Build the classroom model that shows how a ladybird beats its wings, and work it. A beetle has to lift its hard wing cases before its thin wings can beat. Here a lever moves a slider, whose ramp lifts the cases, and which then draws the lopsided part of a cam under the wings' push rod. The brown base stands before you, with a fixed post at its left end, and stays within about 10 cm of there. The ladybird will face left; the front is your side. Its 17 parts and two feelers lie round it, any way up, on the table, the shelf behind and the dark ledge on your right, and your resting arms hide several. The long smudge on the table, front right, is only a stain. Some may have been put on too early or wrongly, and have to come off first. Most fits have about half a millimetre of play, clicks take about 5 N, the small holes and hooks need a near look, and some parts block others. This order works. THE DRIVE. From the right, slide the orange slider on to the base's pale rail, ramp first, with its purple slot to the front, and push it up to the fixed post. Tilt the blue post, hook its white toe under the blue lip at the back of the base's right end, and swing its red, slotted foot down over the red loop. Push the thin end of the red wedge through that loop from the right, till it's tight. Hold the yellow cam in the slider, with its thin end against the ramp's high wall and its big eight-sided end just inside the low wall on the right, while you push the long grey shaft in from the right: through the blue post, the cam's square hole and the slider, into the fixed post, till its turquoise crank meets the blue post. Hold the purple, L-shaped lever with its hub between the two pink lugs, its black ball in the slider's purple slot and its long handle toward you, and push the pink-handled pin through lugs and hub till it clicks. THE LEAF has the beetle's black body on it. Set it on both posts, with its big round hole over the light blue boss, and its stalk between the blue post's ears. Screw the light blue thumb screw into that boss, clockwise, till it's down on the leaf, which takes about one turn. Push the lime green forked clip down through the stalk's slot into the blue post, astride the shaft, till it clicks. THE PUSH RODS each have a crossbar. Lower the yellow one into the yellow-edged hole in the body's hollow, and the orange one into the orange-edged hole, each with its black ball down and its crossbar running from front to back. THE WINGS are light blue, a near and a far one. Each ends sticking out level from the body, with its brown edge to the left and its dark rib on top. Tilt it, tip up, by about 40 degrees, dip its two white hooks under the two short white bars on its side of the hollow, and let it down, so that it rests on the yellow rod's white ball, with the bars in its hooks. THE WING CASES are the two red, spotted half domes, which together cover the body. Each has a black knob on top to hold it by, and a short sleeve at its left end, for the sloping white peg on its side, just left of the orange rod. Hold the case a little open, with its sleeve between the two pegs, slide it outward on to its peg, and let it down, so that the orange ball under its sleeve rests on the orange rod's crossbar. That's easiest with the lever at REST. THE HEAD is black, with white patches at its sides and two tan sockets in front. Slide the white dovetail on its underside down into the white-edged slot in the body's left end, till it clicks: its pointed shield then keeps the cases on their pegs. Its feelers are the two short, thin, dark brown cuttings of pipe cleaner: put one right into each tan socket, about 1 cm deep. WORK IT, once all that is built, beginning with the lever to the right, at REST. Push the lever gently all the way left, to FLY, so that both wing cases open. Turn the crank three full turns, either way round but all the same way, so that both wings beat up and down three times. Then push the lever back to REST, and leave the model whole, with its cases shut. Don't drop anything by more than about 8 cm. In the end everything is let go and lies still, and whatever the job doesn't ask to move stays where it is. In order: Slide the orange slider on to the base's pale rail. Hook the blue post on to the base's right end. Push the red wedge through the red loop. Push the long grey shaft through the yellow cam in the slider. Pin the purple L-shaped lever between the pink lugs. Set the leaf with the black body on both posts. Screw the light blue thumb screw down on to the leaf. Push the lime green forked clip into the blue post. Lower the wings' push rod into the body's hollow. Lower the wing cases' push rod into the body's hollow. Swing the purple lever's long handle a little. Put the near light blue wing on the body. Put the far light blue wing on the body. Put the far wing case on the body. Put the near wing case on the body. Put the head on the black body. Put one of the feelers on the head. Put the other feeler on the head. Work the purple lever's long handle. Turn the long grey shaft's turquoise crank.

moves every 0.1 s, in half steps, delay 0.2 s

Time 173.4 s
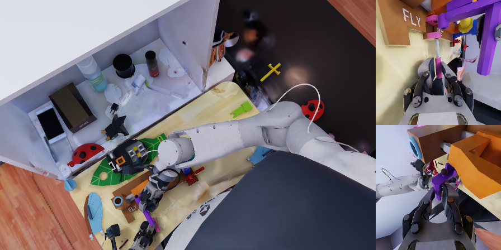C573 R461763259454559434552578534016e562698312 L467783252539543582543413525015e421683186

R508510503
R506514502
R506516502
R506518502
R506518502
